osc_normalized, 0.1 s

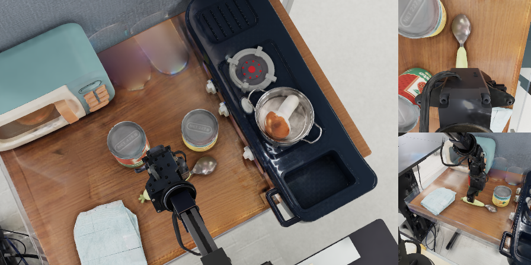R 306 6 43, -3 0 -100, -100 -2 3, 37. Camera 160 19 992, 21 -10 -97, -44 -90 0

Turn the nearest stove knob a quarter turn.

[-0.015, -0.057, 0.038, -0.004, 0.055, 0.004, -0.34]
